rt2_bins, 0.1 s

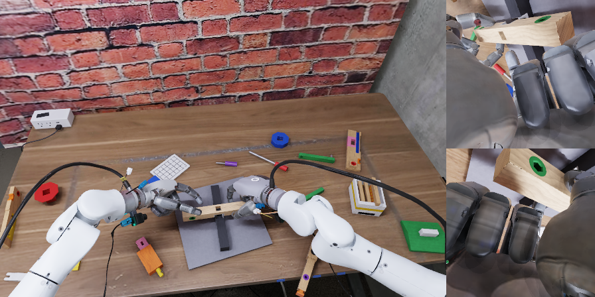R 487 -32 61, -1 27 -96, -100 0 1, 25, tips -56 -148 230, -54 -181 230, -26 -147 132, -5 -150 127, 11 -158 120. L 468 74 122, -49 -69 -54, 79 -9 -61, 57, tips -80 135 218, -79 203 218, -34 149 119, -14 153 120, 4 157 115. Camera 41 66 873, 64 -10 -76, -15 -99 0

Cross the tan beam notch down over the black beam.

0 128 128 127 128 128 128 255 128 128 128 128 128 128 128 128 128 128 128 128 128 128 128 128 128 126 130 129 127 93 128 128 128 128 128 128 128 128 128 128 128 128 128 128 128
